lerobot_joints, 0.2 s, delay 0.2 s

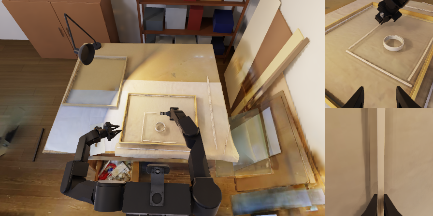R joints -68 -2 106 -16 -28 30 21, 673 -98 23, 52 -1 -85, 85 -2 52, 6. L joints 16 -47 -9 81 53 -57 -27, 448 282 186, 51 -79 -35, -84 -54 0, 33. Camera -96 -19 1330, 53 1 -85, 3 -100 1
{"right_j1.pos": -67.9, "right_j2.pos": -1.6, "right_j3.pos": 106.4, "right_j4.pos": -16.5, "right_j5.pos": -28.5, "right_j6.pos": 29.8, "right_j7.pos": 21.1, "right_grip.pos": 6, "left_j1.pos": 16.4, "left_j2.pos": -46.7, "left_j3.pos": -9.1, "left_j4.pos": 80.6, "left_j5.pos": 52.6, "left_j6.pos": -57.5, "left_j7.pos": -26.5, "left_grip.pos": 33}

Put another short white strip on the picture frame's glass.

{"right_j1.pos": -67.7, "right_j2.pos": -2.2, "right_j3.pos": 106.4, "right_j4.pos": -15.9, "right_j5.pos": -28.5, "right_j6.pos": 29.8, "right_j7.pos": 21.1, "right_grip.pos": 20, "left_j1.pos": 16.4, "left_j2.pos": -46.7, "left_j3.pos": -9.1, "left_j4.pos": 80.6, "left_j5.pos": 52.6, "left_j6.pos": -57.5, "left_j7.pos": -26.5, "left_grip.pos": 35}
